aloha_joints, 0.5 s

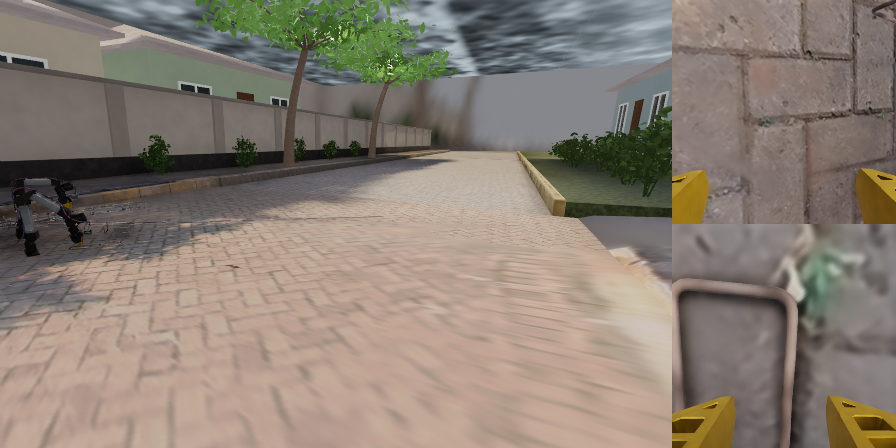R joints -22 86 48 -36 -2 -3, 274 -417 40, 25 -7 -97, -33 -94 -2, 41. L joints 3 93 90 -74 27 20, 335 254 218, 23 -44 -87, -39 -86 34, 71. Camera -216 -3563 759, 69 69 -22, 71 -71 0
[0.057, 1.621, 1.573, -1.291, 0.475, 0.352, 0.76, -0.392, 1.510, 0.830, -0.627, -0.029, -0.049, 0.44]

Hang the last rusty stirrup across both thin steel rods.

[0.057, 1.621, 1.573, -1.291, 0.475, 0.352, 0.76, -0.381, 1.531, 0.745, -0.534, 0.000, 0.006, 0.45]
